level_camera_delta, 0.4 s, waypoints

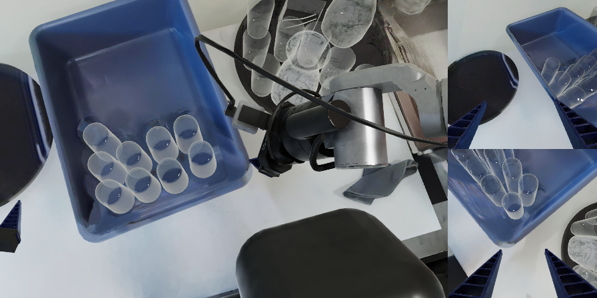R 64 789 223, -44 88 15, 32 0 95, 66. L -406 745 107, 8 58 81, 99 2 -11, 103. Camera 1013, 0 97 26, 100 0 0

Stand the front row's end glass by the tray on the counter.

R425536487501499500499
